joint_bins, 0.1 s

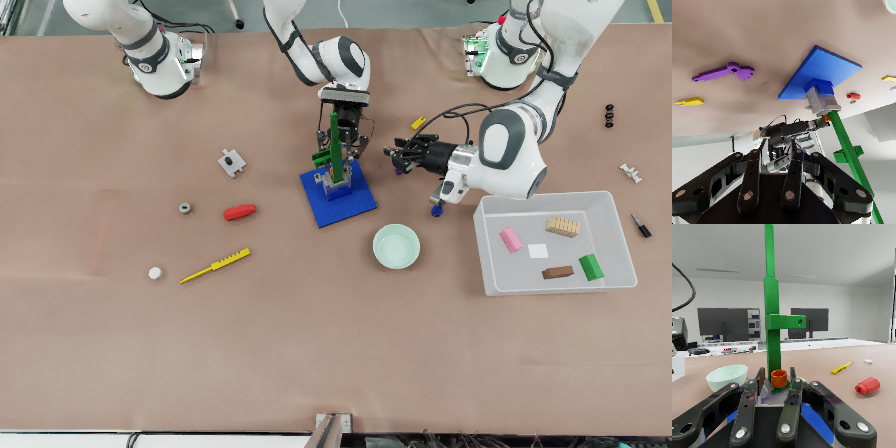R joints 79 51 1 -100 -91 88 152, 376 16 118, 99 -17 2, -17 -99 0, 40. L joints -12 20 -11 -128 -61 109 -19, 344 159 152, -52 -73 -45, 73 -65 21, 37. Camera 871 50 1022, -35 -4 -94, 0 100 -4

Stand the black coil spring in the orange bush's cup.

129 128 129 128 129 126 128 119 130 122 132 122 137 128 133 113
